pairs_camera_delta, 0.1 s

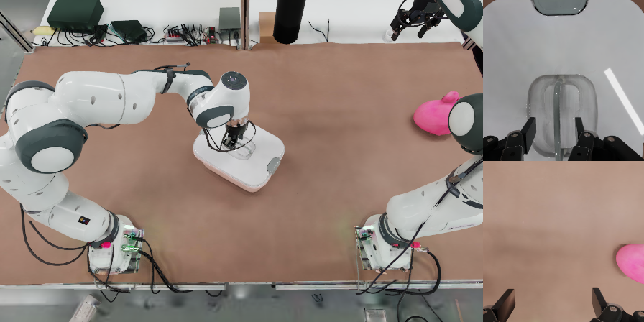R 556 -413 948, 1 47 88, 99 -13 6, 86. L -17 -72 1075, -1 41 91, 53 -77 35, 47. Camera 1144, 0 -41 -91

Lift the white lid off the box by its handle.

L: position x=+4 y=+3 z=+7 rotation rx=+0.4 ry=+0.5 rz=-0.8 grip=+1
